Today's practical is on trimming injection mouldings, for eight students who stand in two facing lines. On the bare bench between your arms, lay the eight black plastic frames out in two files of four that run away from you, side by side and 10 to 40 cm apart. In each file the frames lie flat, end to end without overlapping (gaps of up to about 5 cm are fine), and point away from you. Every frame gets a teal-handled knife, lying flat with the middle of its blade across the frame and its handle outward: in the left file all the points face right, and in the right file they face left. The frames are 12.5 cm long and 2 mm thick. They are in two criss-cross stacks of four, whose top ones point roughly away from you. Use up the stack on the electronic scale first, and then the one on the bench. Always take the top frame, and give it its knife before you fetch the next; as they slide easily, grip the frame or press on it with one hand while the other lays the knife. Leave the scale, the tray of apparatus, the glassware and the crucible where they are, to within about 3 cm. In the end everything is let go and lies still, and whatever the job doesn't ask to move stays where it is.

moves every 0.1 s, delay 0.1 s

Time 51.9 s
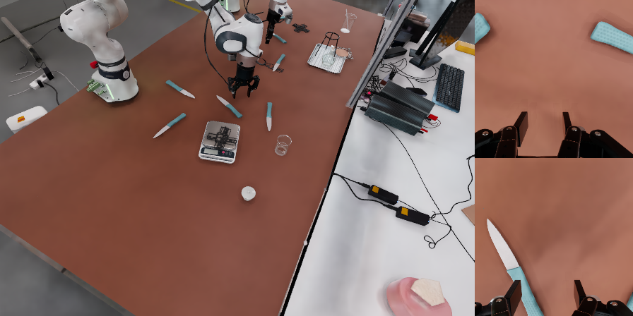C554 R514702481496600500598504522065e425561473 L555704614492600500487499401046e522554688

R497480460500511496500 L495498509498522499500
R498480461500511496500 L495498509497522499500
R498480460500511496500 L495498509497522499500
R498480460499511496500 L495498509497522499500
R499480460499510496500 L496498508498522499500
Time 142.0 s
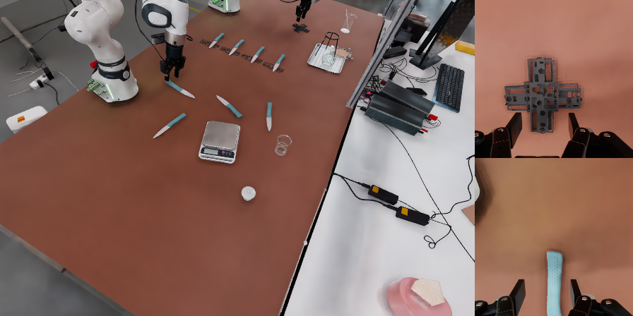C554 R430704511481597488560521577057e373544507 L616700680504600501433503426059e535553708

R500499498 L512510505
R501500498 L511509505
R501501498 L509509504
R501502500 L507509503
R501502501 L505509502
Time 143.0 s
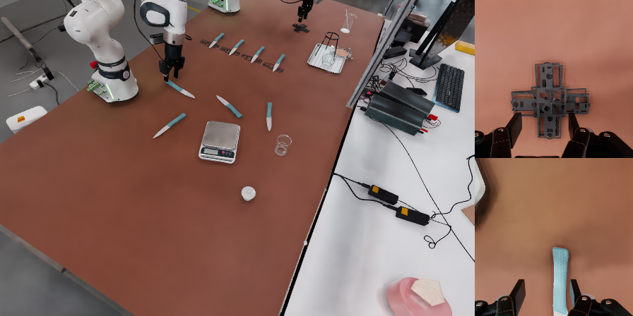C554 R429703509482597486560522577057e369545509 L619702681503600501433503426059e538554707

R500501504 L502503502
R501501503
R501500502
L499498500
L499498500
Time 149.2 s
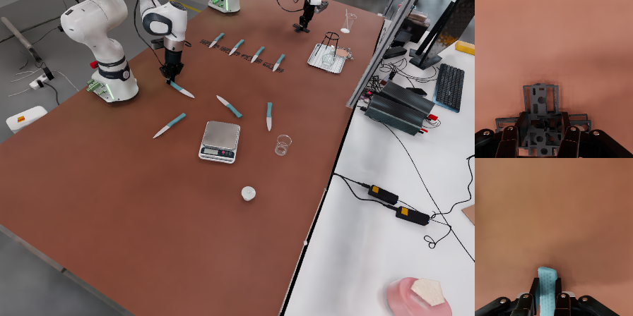C554 R428711514480597490564521574021e388544504 L623711675503600502432503426044e546561702

R526477504498517499490 L478465469501521500490
R524480503499522500490 L473470465501525500490
R522484502499525501490 L470477464501528500490
R522486501499527501490 L468482466501528500490
R522488500500527501490 L468486468501529500490
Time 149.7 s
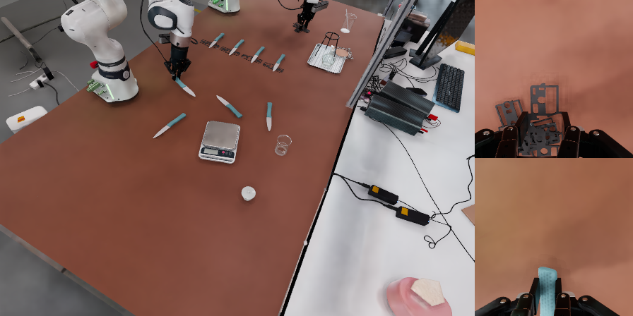C554 R435706514480598493579520558021e383544506 L617704661503600501417503445044e541558701

R522489501500528502490 L469487469501529500490
R522491501501528502490 L470488469501529500490
R522493502501528502490 L471488468501529500490
R522495503502528503490 L471488468501529499490
R522496504502528503490 L472488468501529499490
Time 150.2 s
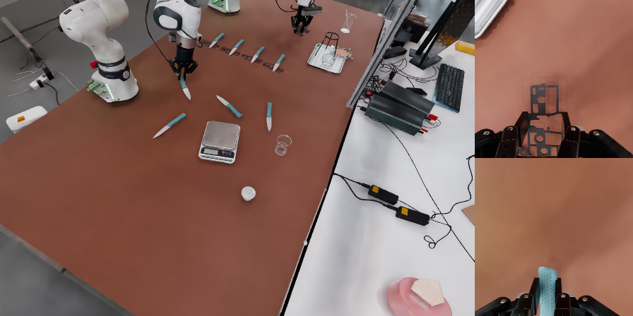C554 R443703512480598499594519528021e385544504 L607704645503600499403502475044e539557699

R522497504503528503490 L474489467501529499490
R523497503502528503490 L475489467501529499490
R523498502502528502490 L477490466502529499490
R524498501502528502490 L478491465502529499490
R525499501502528502490 L479492464502529499490
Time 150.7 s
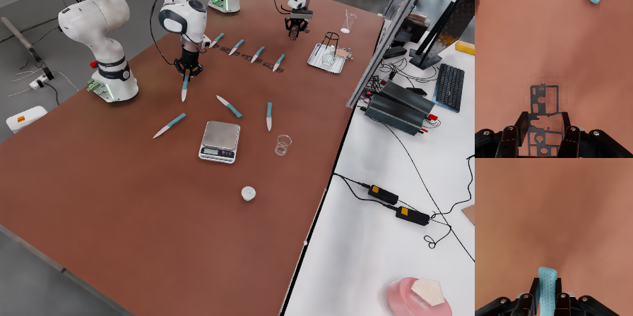C554 R449703510480598507598520494021e391544500 L596703631503600498400503509044e537558696

R526499500502528501490 L480494463502529499490
R526500500502528501490 L481495463502529499490
R526500500502528501490 L481496463502529499490
R526500500502528501490 L481497462502529499490
R527499500502528501490 L481497462502529499490
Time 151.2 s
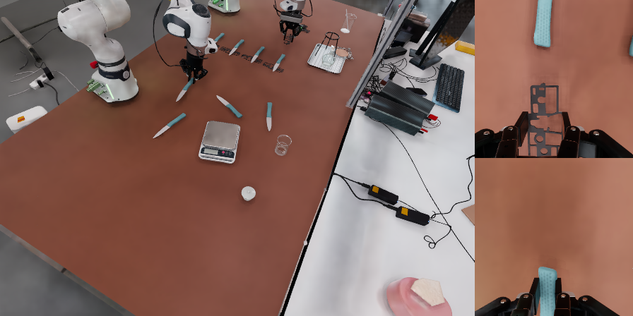C554 R456703508483598513590521461021e396545495 L587702616503600497409504541044e536559692

R527499500502528500490 L481497461502529499490
R527499500502528500490 L482497461502529499490
R527500499502528500490 L482497461502529499490
R526500499502528501490 L482497461502529499490
R527500499502528501490 L482498461502529499490
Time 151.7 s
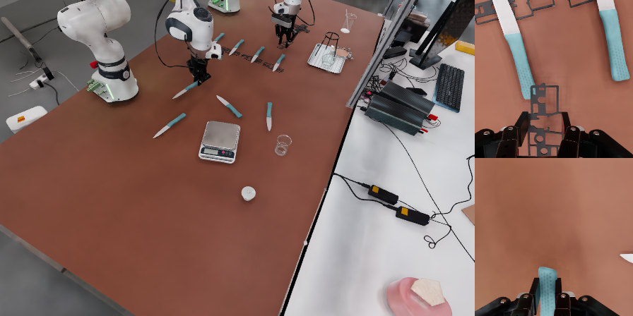C554 R463703506490598518572520434021e399546490 L578702600502600496428504569044e538562687

R527500499502528501490 L482498461502529499490
R527500499502528500490 L483498460502529499490
R527500499502528500490 L483499460502529499490
R526500499502528501490 L483499459502529498490
R526500499502528501490 L483499459502529498490
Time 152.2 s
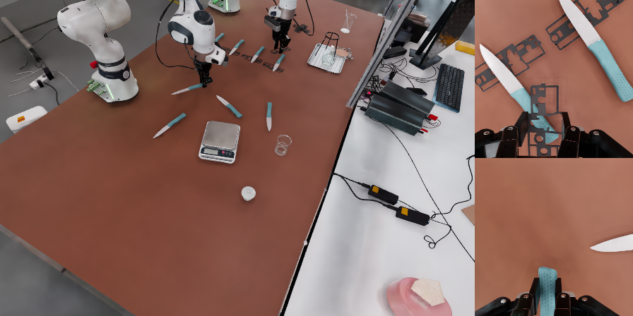C554 R470704503497598521545520413021e403547487 L568701585500600495455504589044e539567681

R527500499502528501490 L482499459502530498490
R527500500502528500490 L482499458502530498490
R526500501502528500490 L482499458502529498490
R526500501502528500490 L483500458502529498490
R526500501501527501490 L483501458502529498490
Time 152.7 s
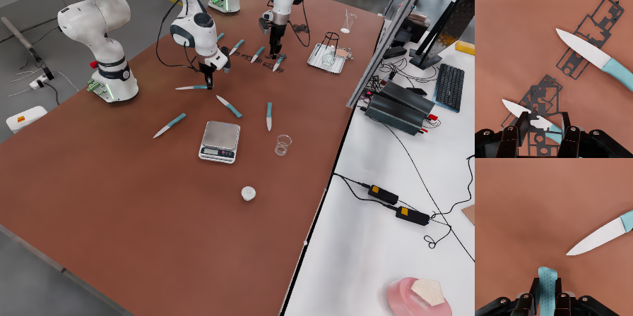C554 R478704500506598521510521403021e406548484 L558701568499600495490505599044e540575673

R526500501501527501490 L483502457502530498490
R527501500501527501490 L483504457502530498490
R526501499501527500490 L482505456502530498490
R526502498501527501490 L482508456502529498490
R525502498501527501490 L482510456502529498490
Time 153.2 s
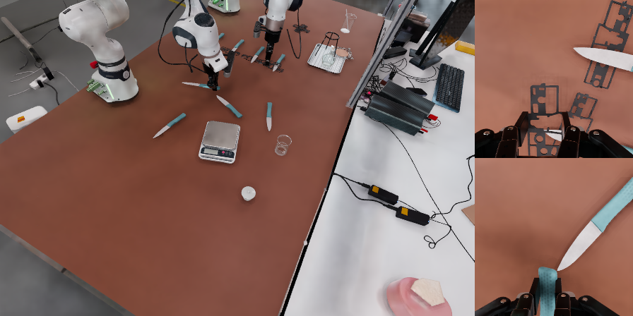C554 R485704499512597519479521404021e408549484 L550702555498600495521505598044e540584666

R526502498501527501490 L484512457502524498490
R526502498501527501490 L485514459501519498490
R526503498501526501490 L488515465501512498490
R526503498501526501490 L490515470501508498490
R526504497500526500490 L494512476502506498490
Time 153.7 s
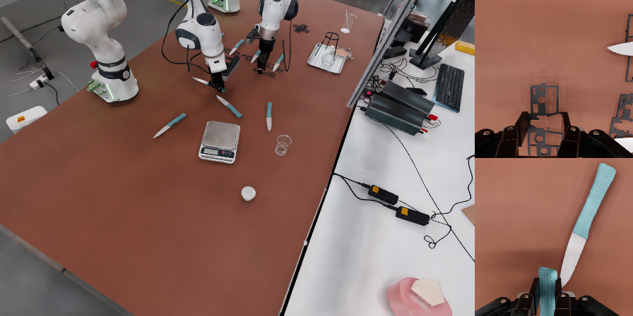C554 R492704496518597514448522417021e411551485 L543706541496600496541505591044e536597657

R525504497500527500490 L497510481502505497490
R525504497500527501490 L499506485502504497490
R525504498500527501490 L500504488501504496490
R525504497500526501490 L501502491501504496490
R525504496500526501490 L502501493501504496490
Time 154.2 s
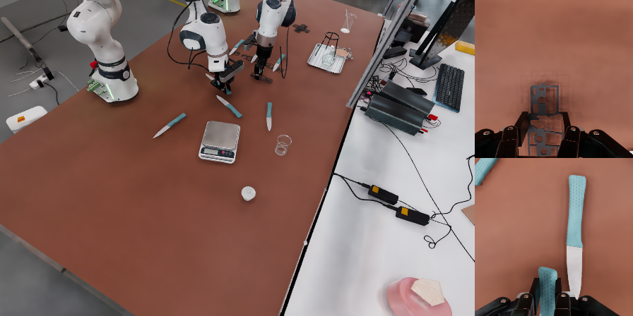C554 R500704494522597507421522443021e415552489 L539710535495600496542506591044e533605652

R519505497500519501490 L503500496502504496490
R519505497500517501490 L503499497502504496490
R517505496500516501490 L503498499502505496490
R517505496499516501490 L503498499502505496490
R514505497499511501490 L503498500502505496490
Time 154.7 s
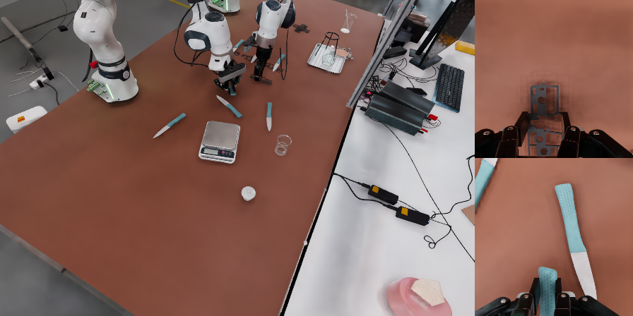C554 R504704492524597503410523462021e417554493 L539711534495600496542506591044e532607651

R513505498499510501490 L503497500502504496490
R512505498499511502490 L502498500501503496490
R513504497499512502490 L502498500501502497490
R514504497499513502490 L502499501
R511505499499509502490 L502499502
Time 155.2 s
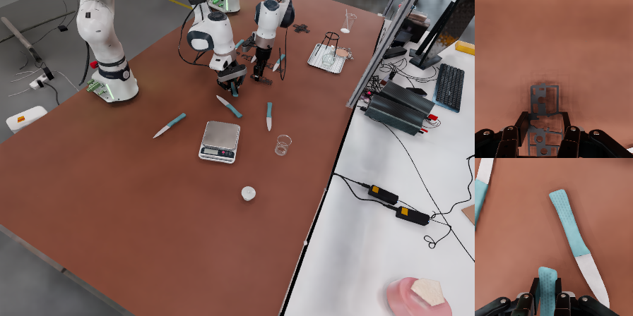C554 R508704491525597499406524476021e419555496 L540711534498600497545503589044e531608650

R507505499499505503490 L502499501
R504505499499502503490 L502499501
R503504499499501503490 L500499501
R503503499499500503490
R503503500499500503490
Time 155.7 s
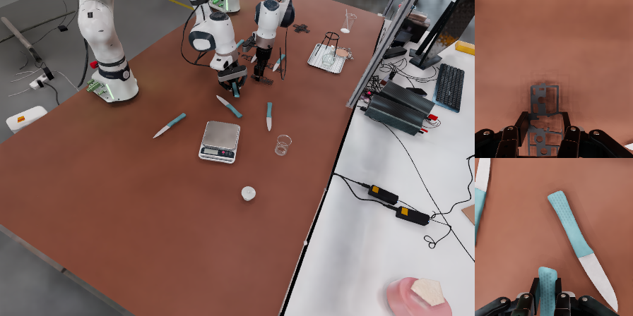C554 R509704491525597498405524482021e420556498 L540711534499600498545503589044e530608650

R503503501
R502502501
R501502500
hold
hold
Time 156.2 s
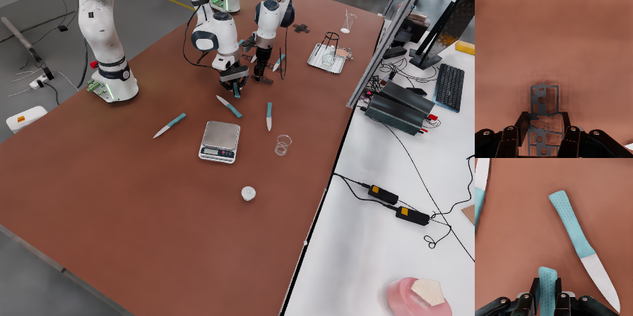C554 R510705491522597497404521482021e421556499 L540710534499600498545503589044e530608650

hold
hold
R505499498500508500490
R510499496500516500490
R516500495500522500490
R519501496500524500490
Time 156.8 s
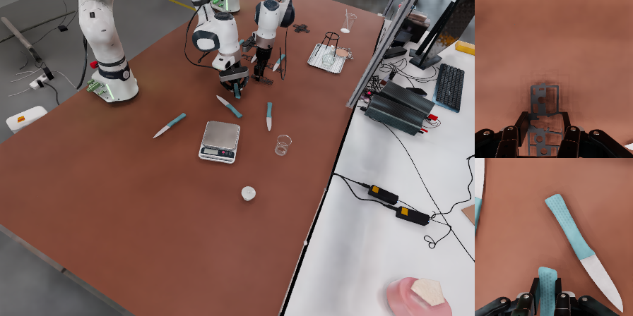C554 R511705490522598495403521491021e421557501 L540710534499600498545503589044e530608650

R521503496500525500490
R521504494500526500490
R521504493500527499490
R521504493500526499490
R516504496500520499490
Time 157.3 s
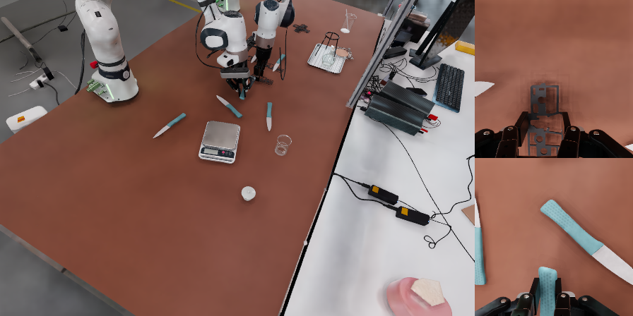C554 R518704488519597488405521521021e424560508 L540710534499600497545503589044e530608650

R514504497500517500490
R512504498501515500490
R512504498501515500490
R512504498501511500490
R511504498501507500490
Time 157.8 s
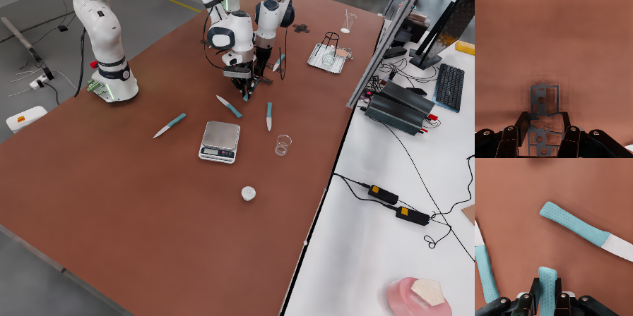C554 R522705486516597484411521540021e426564513 L540710534499600498545503589044e530608650

R510504499501503499490
R508503499
R505503500
R503503500
R502503500
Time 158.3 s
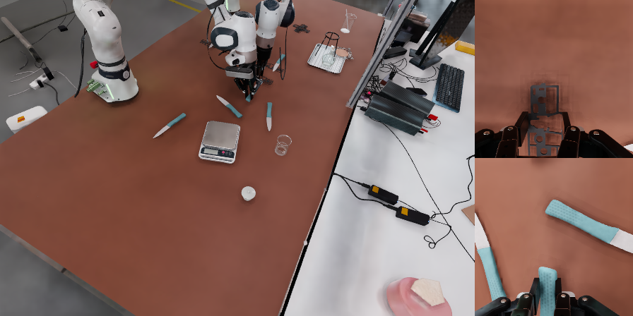C554 R525705485516597483412522543021e428565514 L540710534499600498545503589044e531608650

R501503500
R501502500
hold
hold
hold
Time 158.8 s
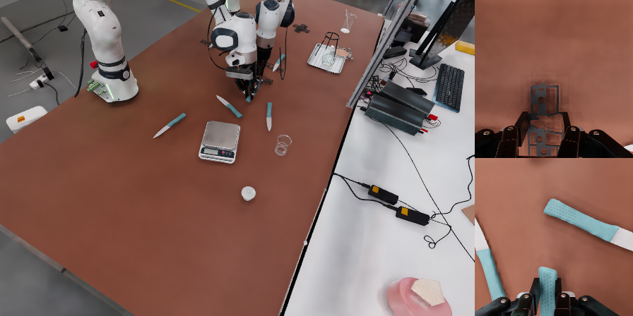C554 R525705485516597484413522545021e428566514 L540710534499600498545503589044e531608650

hold
hold
R503501507 L502504499
R506502512 L503508499500501500490
R511503523 L503510498
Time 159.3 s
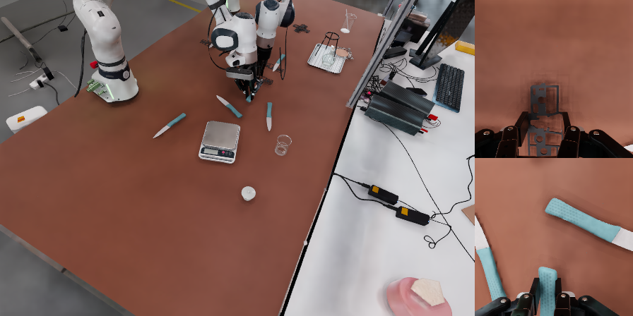C554 R526706486516597484413522544021e429566514 L540710534499600498545503589044e531608650

R515505530 L504512498
R516507534 L504512497
R516508532 L504512496
R513509528499503501490 L504511495
R509507518499504501490 L505509495
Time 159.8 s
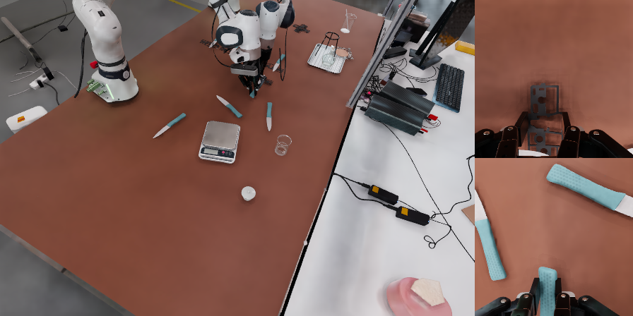C554 R531707496517598486411521541021e430569517 L540712535498600498545502589044e531608650

R507508513499504501490 L505508494
R506508509499504500490 L505507494
R504509509499504500490 L505507494
R503509509499504500490 L505507494
R503509509499503500490 L505506494
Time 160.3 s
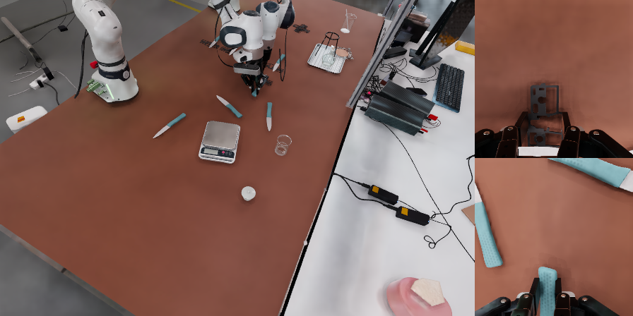C554 R534710500516598486412521542021e432573520 L540713535498600499545502589044e531609650

R503508508499503500490 L504505494
R503507508499503500490 L502503495
R503506507499504500490 L501501496
R502504505499504500490 L499501497
R500502504499504500490 L499501499
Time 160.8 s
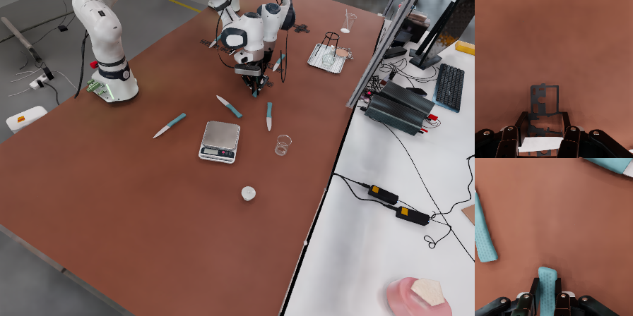C554 R535712503516598486411521542021e433575521 L541714534498600498545503589044e531611650

R499501503499503500490
R499500502499503500490
R498500502499503500490
R498500502499503500490
R498500502
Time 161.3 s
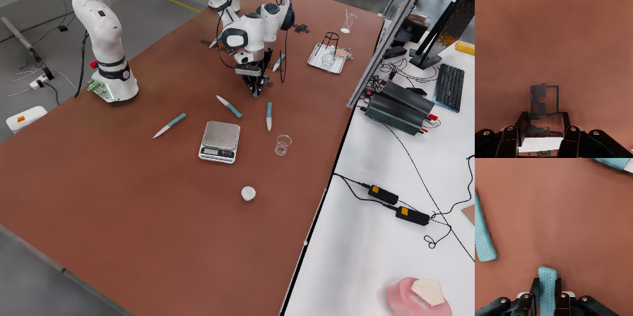C554 R535713503516598485412521542021e434576522 L541714533498600498546503589044e530611649

hold
R500499498
R500499496
R501499496
R500499497
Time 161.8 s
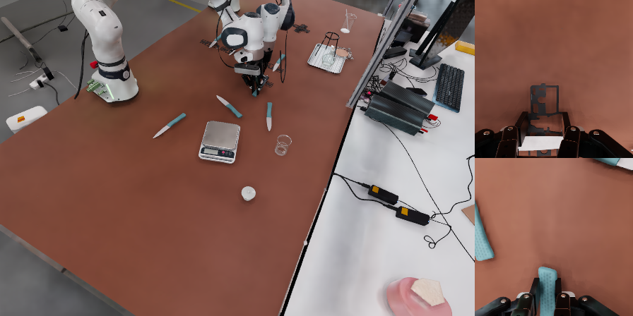C554 R535713504516598484413521544021e433576523 L541714533498600498546503589044e530611649

hold
hold
hold
R500497501500500500525
R500494501500500500525
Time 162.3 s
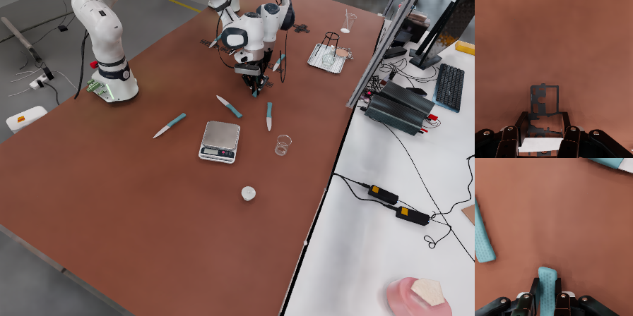C554 R535713503516597484413521544021e433576523 L541714533498600498546503589044e530611649

R500494501500500500525
R499495501500500500516
R498497501501500500507
R498497501
R498498500
